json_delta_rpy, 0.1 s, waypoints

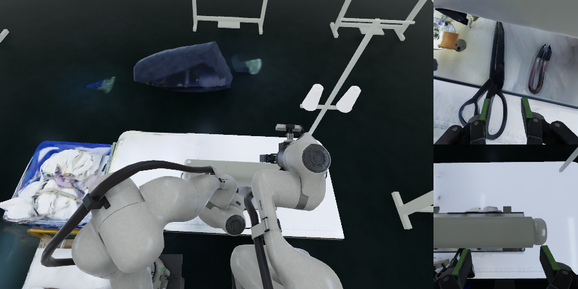R 353 -283 399, 49 1 -87, 0 -100 -1, 90. L 274 -99 78, 48 6 -88, 21 -98 5, 45. Camera -98 -36 1197, 54 -2 -84, 0 -100 2

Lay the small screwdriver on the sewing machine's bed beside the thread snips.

{"left": {"position": {"x": -23.1, "y": 48.1, "z": 35.1}, "rotation": {"roll": -3.0, "pitch": 5.7, "yaw": 12.9}}}
